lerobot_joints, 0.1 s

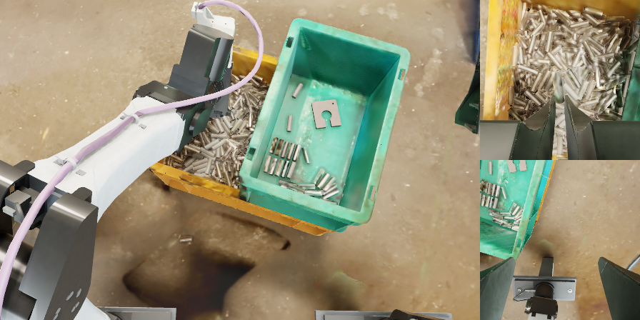R joints -11 86 111 -88 -6 -11, 275 -273 511, 46 2 -89, 2 -100 -1, 87. L joints -24 107 65 -9 -7 -12, 414 63 244, 62 -13 -77, -17 -99 3, 9. Camera 104 8 907, 27 1 -96, 2 -100 -1
{"right_j1.pos": -10.9, "right_j2.pos": 86.3, "right_j3.pos": 111.3, "right_j4.pos": -88.2, "right_j5.pos": -5.9, "right_j6.pos": -10.7, "right_grip.pos": 100, "left_j1.pos": -24.0, "left_j2.pos": 107.3, "left_j3.pos": 65.3, "left_j4.pos": -9.1, "left_j5.pos": -7.5, "left_j6.pos": -12.3, "left_grip.pos": 10}

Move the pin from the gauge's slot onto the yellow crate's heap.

{"right_j1.pos": -10.9, "right_j2.pos": 86.3, "right_j3.pos": 111.3, "right_j4.pos": -88.2, "right_j5.pos": -5.9, "right_j6.pos": -10.7, "right_grip.pos": 100, "left_j1.pos": -22.8, "left_j2.pos": 111.3, "left_j3.pos": 61.0, "left_j4.pos": -1.6, "left_j5.pos": -6.1, "left_j6.pos": -7.3, "left_grip.pos": 0}
